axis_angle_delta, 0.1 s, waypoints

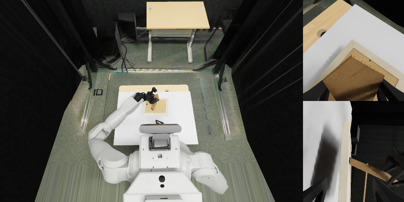R 367 -20 125, 81 56 -19, 16 11 98, 59. L 574 -16 207, 27 -72 -64, -83 -51 22, 58. Camera 6 40 1399, 41 -1 -91, -1 -100 0

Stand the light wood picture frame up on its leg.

right position: -0.3 0.0 -0.2; rotation: 0.53 0.52 0.67 0.7; gripper: 6.0
left position: 0.1 -0.1 0.6; rotation: -0.08 -0.85 0.53 0.9; gripper: 1.8
